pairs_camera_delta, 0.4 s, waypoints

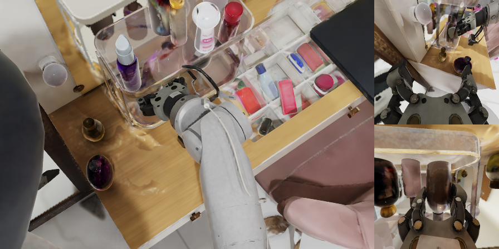R -80 -81 965, -53 -40 75, -77 59 -23, 57. L -287 46 868, 57 -65 50, 82 52 -24, 121. Camera 953, 0 -36 -93

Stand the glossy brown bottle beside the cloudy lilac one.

R: position x=-12 y=-12 z=+13 rotation rx=-0.4 ry=+0.1 rz=+0.2 grip=-41
